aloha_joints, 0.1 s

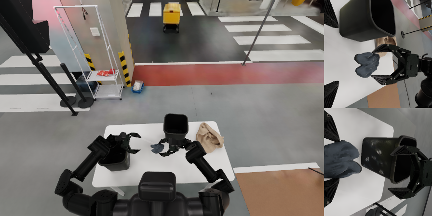R joints -21 -33 28 -123 -1 39 65, 420 10 242, 12 82 -56, 98 1 22, 69. L joints -34 65 -40 -107 39 12 -59, 445 131 272, 9 -87 -49, -99 -2 -14, 94. Camera -51 -27 1299, 64 0 -77, -1 -100 -2
[-0.597, 1.132, -0.703, -1.866, 0.679, 0.201, -1.029, 0.99, -0.360, -0.574, 0.488, -2.145, -0.026, 0.672, 1.143, 0.73]

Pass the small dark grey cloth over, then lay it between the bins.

[-0.569, 1.100, -0.735, -1.984, 0.628, 0.227, -0.913, 1.00, -0.360, -0.573, 0.487, -2.144, -0.026, 0.671, 1.143, 0.31]
